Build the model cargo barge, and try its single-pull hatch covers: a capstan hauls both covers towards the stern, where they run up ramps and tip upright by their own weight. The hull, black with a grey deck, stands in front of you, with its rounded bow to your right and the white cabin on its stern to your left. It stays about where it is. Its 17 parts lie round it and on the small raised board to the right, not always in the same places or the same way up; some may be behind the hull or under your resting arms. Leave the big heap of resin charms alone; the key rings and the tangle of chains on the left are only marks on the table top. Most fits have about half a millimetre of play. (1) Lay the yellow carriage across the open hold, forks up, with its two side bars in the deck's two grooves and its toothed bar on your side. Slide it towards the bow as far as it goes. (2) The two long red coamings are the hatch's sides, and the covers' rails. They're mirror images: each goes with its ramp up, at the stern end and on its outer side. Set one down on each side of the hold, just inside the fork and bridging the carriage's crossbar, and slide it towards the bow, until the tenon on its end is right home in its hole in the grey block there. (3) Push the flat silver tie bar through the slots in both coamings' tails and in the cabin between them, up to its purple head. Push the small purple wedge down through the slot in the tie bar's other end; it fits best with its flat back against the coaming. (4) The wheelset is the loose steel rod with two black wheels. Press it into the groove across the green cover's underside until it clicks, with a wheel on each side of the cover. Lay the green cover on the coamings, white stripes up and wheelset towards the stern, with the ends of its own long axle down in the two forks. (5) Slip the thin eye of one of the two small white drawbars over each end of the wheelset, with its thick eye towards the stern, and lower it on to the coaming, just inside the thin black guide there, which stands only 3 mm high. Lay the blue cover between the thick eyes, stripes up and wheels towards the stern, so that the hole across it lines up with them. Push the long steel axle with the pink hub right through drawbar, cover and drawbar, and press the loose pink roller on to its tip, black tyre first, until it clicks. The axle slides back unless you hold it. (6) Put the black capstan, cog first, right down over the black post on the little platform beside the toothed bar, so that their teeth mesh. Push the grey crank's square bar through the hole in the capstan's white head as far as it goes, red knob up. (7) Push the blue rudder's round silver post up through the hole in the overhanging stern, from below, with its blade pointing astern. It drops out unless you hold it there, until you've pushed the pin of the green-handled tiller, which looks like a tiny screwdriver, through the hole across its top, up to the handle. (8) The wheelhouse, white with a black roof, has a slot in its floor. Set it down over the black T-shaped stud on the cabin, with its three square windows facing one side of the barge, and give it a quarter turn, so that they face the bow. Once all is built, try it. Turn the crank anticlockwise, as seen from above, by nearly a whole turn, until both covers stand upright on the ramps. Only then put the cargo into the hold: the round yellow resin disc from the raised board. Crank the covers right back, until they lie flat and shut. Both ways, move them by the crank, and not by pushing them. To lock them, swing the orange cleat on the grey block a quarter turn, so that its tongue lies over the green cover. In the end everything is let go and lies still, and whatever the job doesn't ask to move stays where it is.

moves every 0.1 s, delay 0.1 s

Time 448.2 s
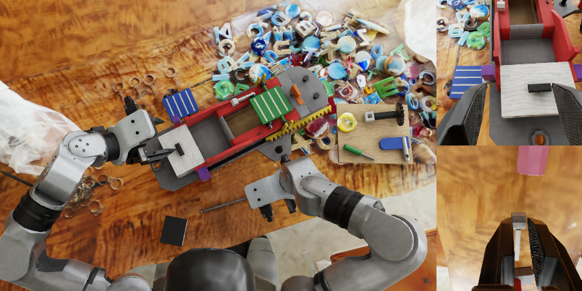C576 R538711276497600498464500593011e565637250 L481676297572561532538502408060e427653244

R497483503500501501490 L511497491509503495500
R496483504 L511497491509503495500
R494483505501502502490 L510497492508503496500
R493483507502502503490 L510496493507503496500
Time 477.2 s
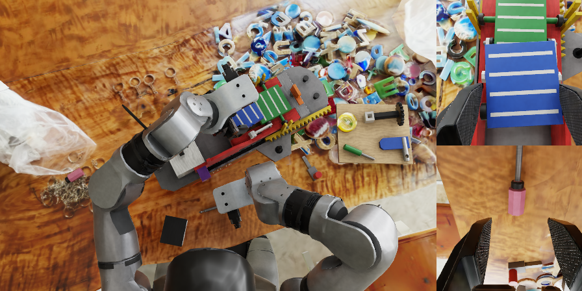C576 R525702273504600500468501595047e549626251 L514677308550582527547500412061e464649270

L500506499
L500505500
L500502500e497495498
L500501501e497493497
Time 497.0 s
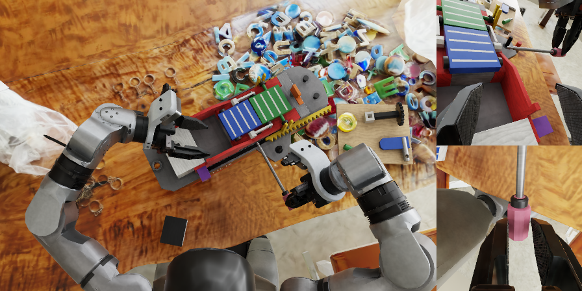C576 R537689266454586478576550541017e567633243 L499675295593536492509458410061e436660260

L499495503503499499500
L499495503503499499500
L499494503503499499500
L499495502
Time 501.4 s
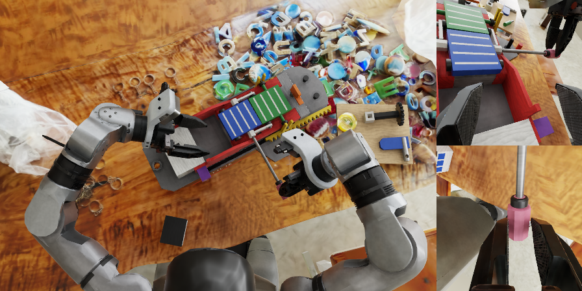C576 R534688271454586477576551541017e562633249 L498674296593536493509459409061e435660260

R498500504 L499497501
R498500505 L499496501
R497500505 L499496501
R497500505 L499497501
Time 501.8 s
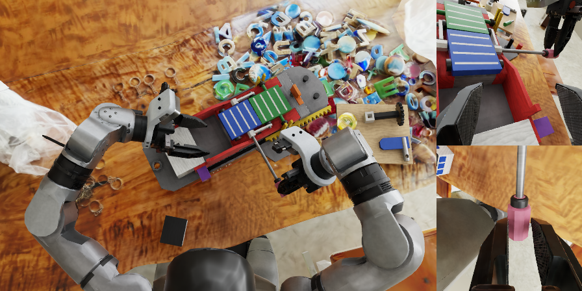C576 R533689272454586477576551541017e561633250 L498674296593536493509459409061e435660260

R497500505 L499497501
R497500505 L499496501
R498500505 L499496501
R499500503 L499497501
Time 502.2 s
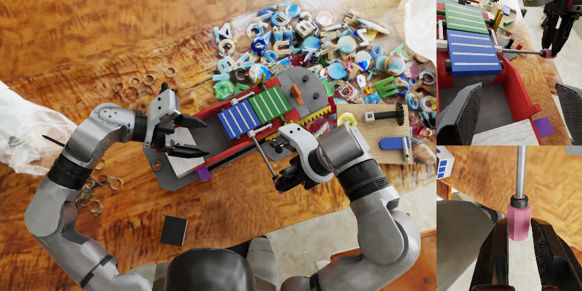C576 R533689274454586477576551541017e560633251 L498674296593536493509459409061e435660260

L499496501
L500496501
L500497501
L499497501
L499496501
L499496501
L499496501
L499497501
L499496501
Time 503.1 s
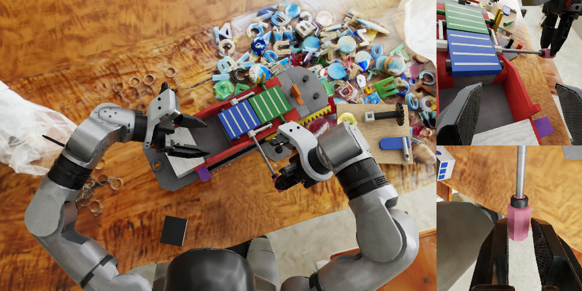C576 R533689274454586477575551541017e560633252 L498674296593536494509459409061e435660260

L500497501
L500497501
L500497501
L500497501
R498500504 L500497501
R496500507 L500498500
R495500509 L500498500
R496500508 L500498500
R496500508 L500498501
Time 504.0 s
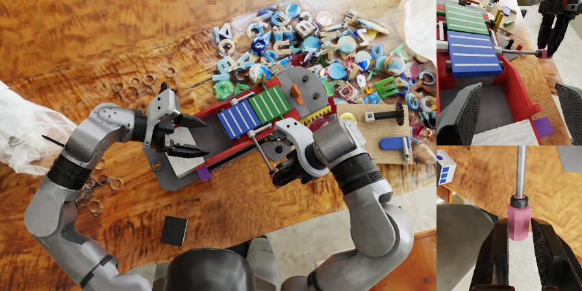C576 R531689277454586477575552541017e558634254 L498674296593536494509459409061e435660259

R497499507 L500498501
R497499507 L500498501
R498500506 L500498501
R498500506 L500498501
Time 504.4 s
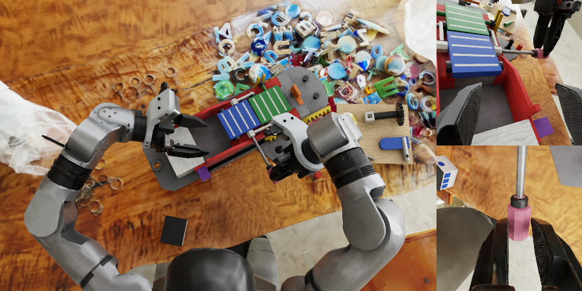C576 R530689279454586477575551541017e556634255 L498674296593536494509459409061e435660259

R498500505 L500498501
R498500504
R498500504
R498500504
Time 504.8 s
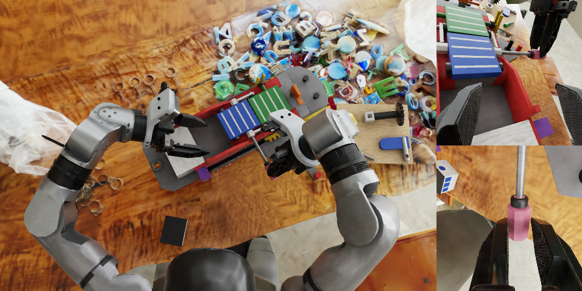C576 R529689281454586477575551541017e554635257 L498674296593535494509460409061e435660259

R499500504
R499500504
R499500504
R499500505
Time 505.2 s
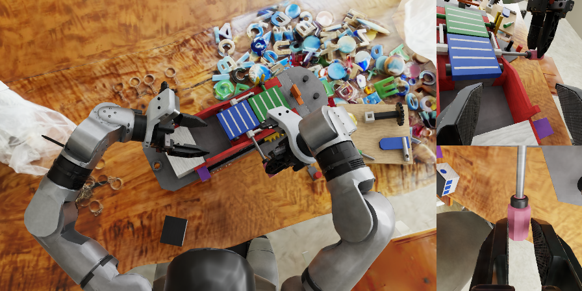C576 R528689282454586477575551541017e552635258 L498674296593535494509460409061e435660259

R499500505
R499500505
R500500503
hold
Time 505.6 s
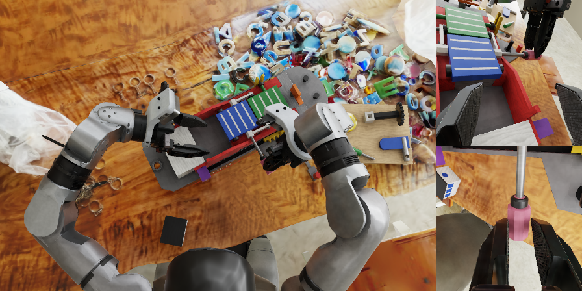C576 R527689284454586477575552541017e551636259 L498674296593535494509460409061e435660259

hold
hold
hold
hold
hold
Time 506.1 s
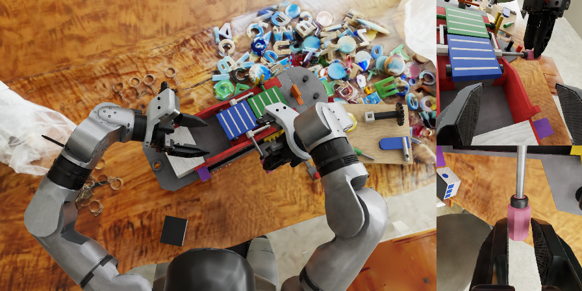C576 R527689284454586477575552541017e551636259 L498674296593535494509460409061e435660259

hold
hold
hold
hold
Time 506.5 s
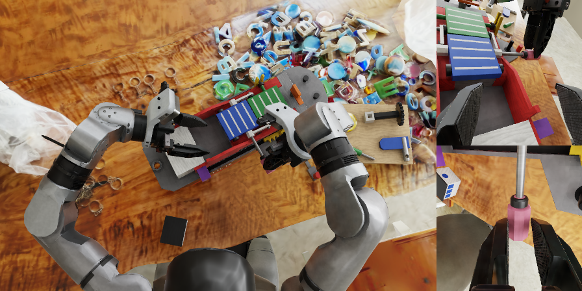C576 R527689284454586477575552541018e551636259 L498674296593535494509460409061e435660259

hold
hold
hold
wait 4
L492499499501499502488
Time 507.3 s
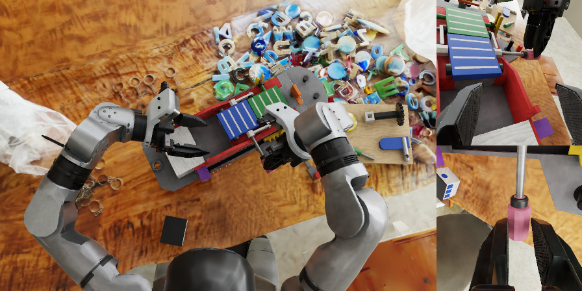C576 R527689284454586477575551541018e551636259 L498674296593535494509460409061e435659259

L483498497503497503488
L472499494504496506493
L465501492505495507500
L465504493505495508500
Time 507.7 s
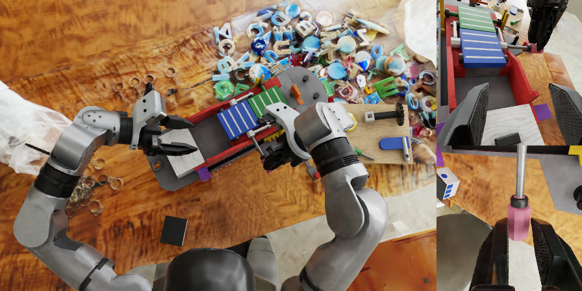C576 R527689284454586477575551541018e551636259 L489672295591541502517466407049e431657253

L465506491504495508500
L464508492504495509500
L461510492503494509500
L473509495502496507500
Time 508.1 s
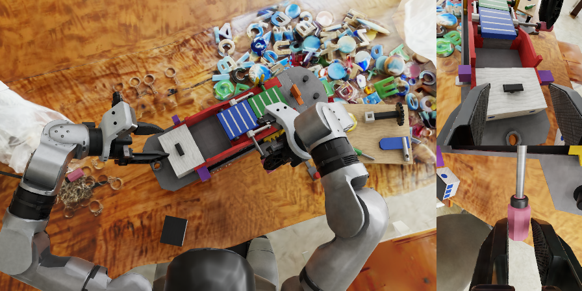C576 R527689284454586477575551541018e551636259 L475673293586549513528475407049e426655244

L472511494501496507500
L468514494500496509500
L459516493500494511500
L472513495499496508500
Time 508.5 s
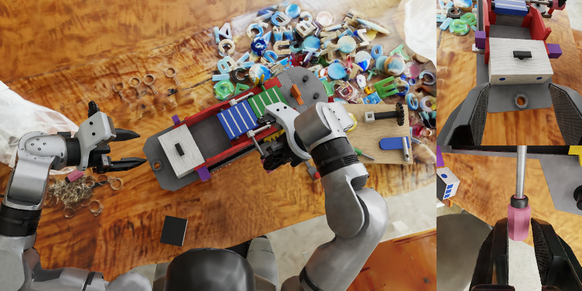C576 R527689284454586477575551541018e551636259 L465675290580557518534481408049e424654238

L470514496499495509500
L467517495498495510500
L458520494498493513500
L470516495498495509500
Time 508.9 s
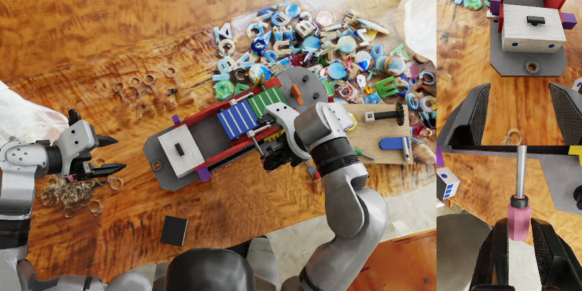C576 R527689284454586477575551541018e551636259 L454679289572566523541486410049e424653233

L470516495497495510500
L467519494497495511500
L458523493496494514500
L458524492496494515500
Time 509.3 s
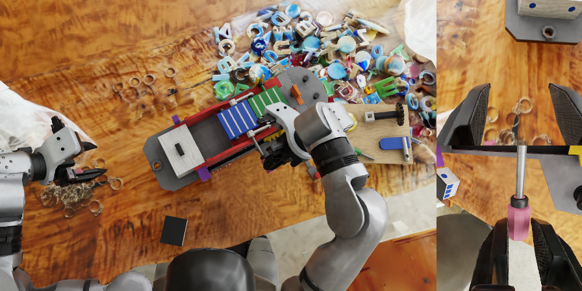C576 R527689284454586477575551541018e551636259 L443683287562574526547492412049e424652230

L459525493496494515500
L462523492496495514500
L473518494496496510500
L478517495497497508500
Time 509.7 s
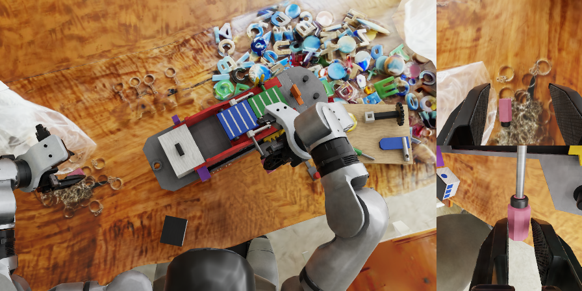C576 R527689284454586477575551541018e551636259 L432689285548584527551498414049e424652228

L481518495497497507500
L482519495497497507500
L484517495497497506500
L486515495497497505500
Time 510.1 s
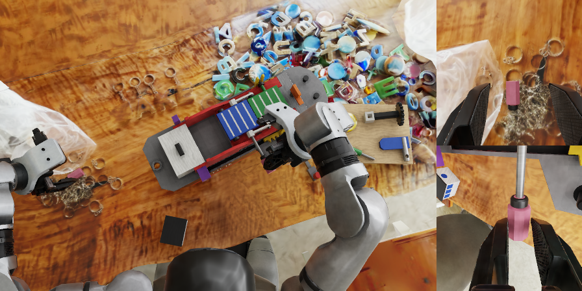C576 R527689284454586477575551541018e551636259 L428693284542587526552500415049e424652228

L489512496497497503500
L491510496497497502500
L493511497497497502500
L495512497497498502500
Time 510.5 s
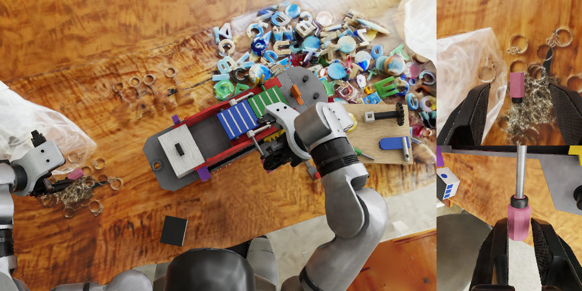C576 R527689284454586477575551541018e551636259 L426695284539588526554502416049e423652228

L496513497498499501500
L497512497
L498510497
L498508497497498500500
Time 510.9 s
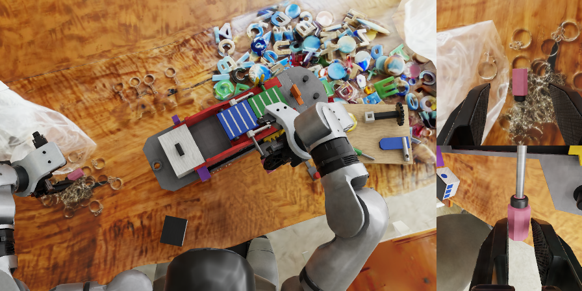C576 R527689284454586477575551541018e551636259 L425698284538589526553503415049e423653228

L497507497497498500500
L498506496497498500500
L498506496497499500500
L498506496497499500500
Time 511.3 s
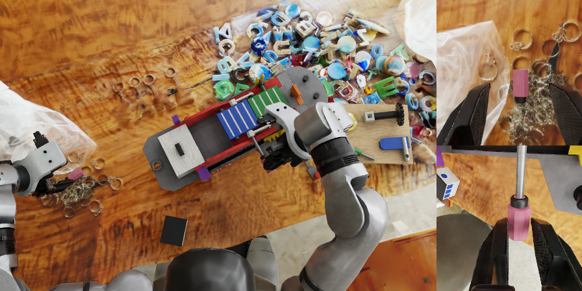C576 R527689284454586477575551541018e551636259 L425698285538589527554502416049e423653229

L497505496497498500500
L497505496497498500500
L497505496497498500500
L498505496
L497505496
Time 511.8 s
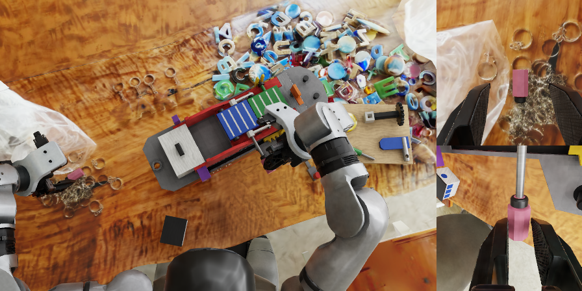C576 R527689284454586477575551541018e551636259 L425698284538589526554502416049e423653229

L498504497
L498504497
L498504497
L498504497
L498503498
L498503498
L498504498
L498503498
L498503498
L498503497
L499506498
L499508499
L501514499
L504518500499501500500
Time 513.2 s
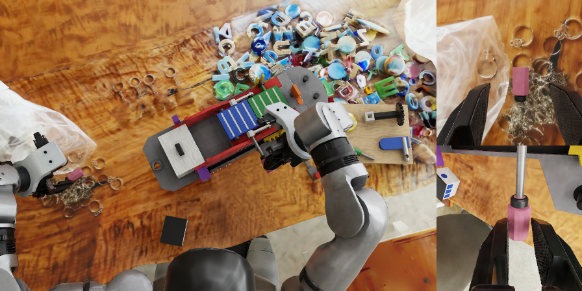C576 R527689284454586477575551541018e551636259 L425700284537589526555502416049e423653229

L503514499
L503513499
L502513499
L503514499
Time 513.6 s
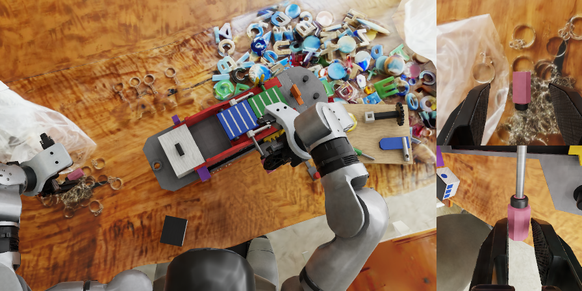C576 R527689284454586477575551541018e551636259 L426704285537589526554502416049e423653230

L502511499
L501510499
L501510499
L501510498
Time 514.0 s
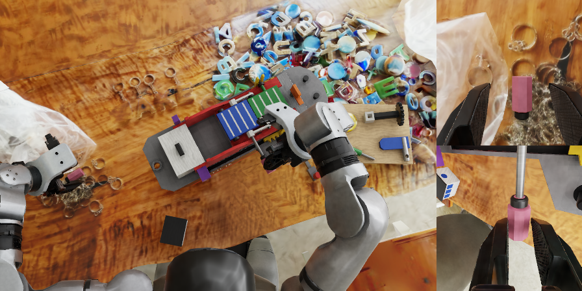C576 R527689284454586477575551541018e551636259 L427707285537589526553502415049e423654230

L500509498
L501508498
L501507498
L500506497
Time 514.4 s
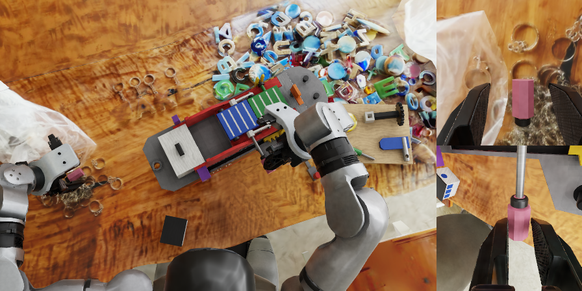C576 R527689284454586477575551541018e551636259 L427708286537589526554502416049e423654231

L500505497
L500504497
L499504497
L499504497
L499504497
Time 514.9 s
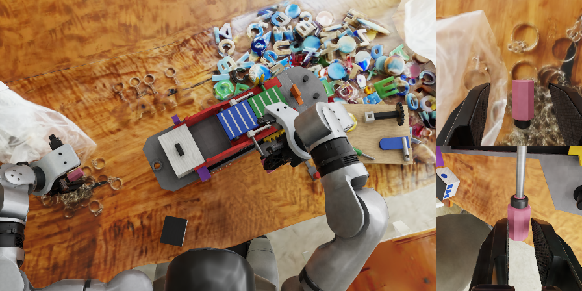C576 R527689284454586477575551541018e551636259 L428709286537589526553502416049e423654231

L499504497
L499504497
L499504498
L499504498
L499503497
L498503497
L498503497
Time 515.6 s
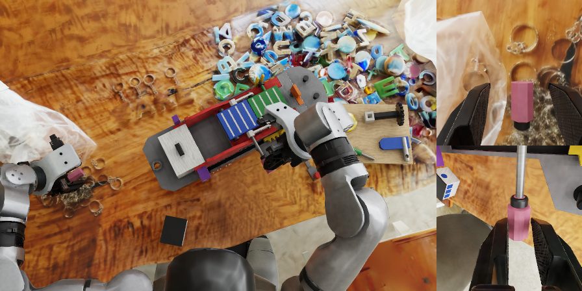C576 R527689284454586477575551541018e551636259 L428709286537589525553502415049e423654231

L498503497
L498503497
L498503497
L498503497
L498503497
L498502498
L498502498
L498502498
L498502498
L498502498
L499501499
hold
